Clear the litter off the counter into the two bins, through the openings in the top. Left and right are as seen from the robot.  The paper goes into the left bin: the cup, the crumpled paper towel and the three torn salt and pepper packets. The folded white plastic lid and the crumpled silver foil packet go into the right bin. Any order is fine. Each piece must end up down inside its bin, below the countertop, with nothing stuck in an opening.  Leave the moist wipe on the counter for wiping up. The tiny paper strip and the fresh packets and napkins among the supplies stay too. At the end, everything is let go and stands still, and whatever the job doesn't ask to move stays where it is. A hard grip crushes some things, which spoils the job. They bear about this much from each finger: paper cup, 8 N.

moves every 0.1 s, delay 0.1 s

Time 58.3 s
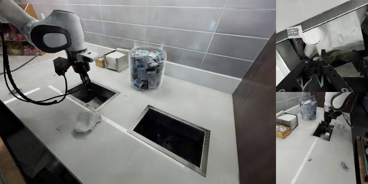C537 R434595375500600499446501584050e371455308

R501500502
R502500503
R502500503
R501501502
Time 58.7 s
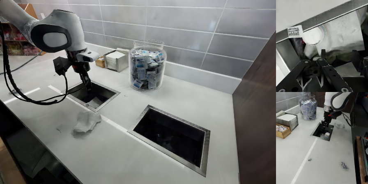C537 R434595375500600499445501583050e371455308

R501502502
R500502501
R500502501
R501502500
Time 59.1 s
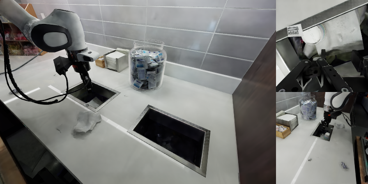C537 R434595375500600499445500583050e371456308

hold
hold
hold
hold
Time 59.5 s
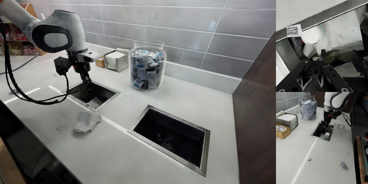C537 R434595375499600499445500583050e371456308

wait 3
R502501486500498500500
R505502471500496500500
R507503460500494500500
R505502463500495500500
R503500465501496499500
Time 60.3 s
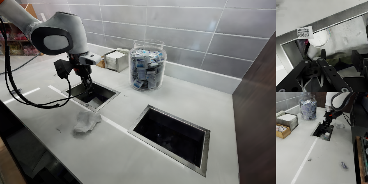C537 R437597367497600498441500581050e372456307

R500498471502496498500
R499497474502496497500
R499497477502496497500
R499497480502497497500
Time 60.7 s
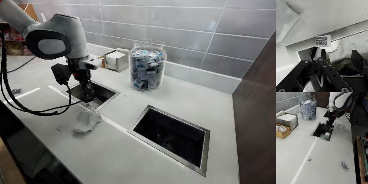C537 R438598360497600498438500578050e372455305

R499497483502498497500
R499497485502498497500
R499497486502498498500
R499497486502498498500
